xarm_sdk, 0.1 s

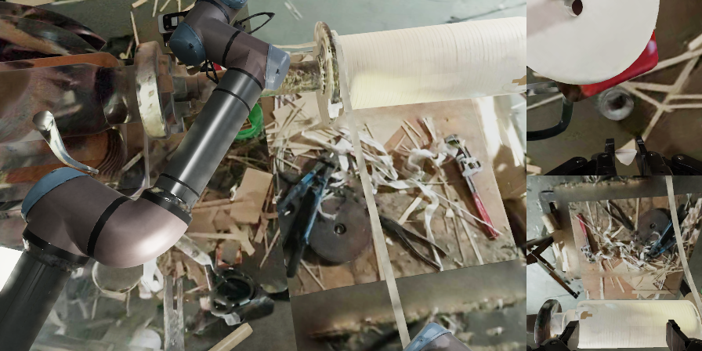R 372 -463 442, 50 -1 -87, 2 100 0, 88. L 867 103 33, 17 41 -90, -89 45 3, 23. Camera 123 -5 1153, 34 -4 -94, -11 -99 0
right.set_servo_cartesian([372.5, -462.6, 442.1, -179.7, 30.1, 179.0])
right.set_gripper_position(850)
left.set_servo_cartesian([867.3, 103.4, 33.3, 178.1, 26.3, -117.4])
left.set_gripper_position(227)

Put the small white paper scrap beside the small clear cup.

left.set_servo_cartesian([867.5, 103.6, 33.2, 178.2, 26.3, -117.4])
left.set_gripper_position(36)
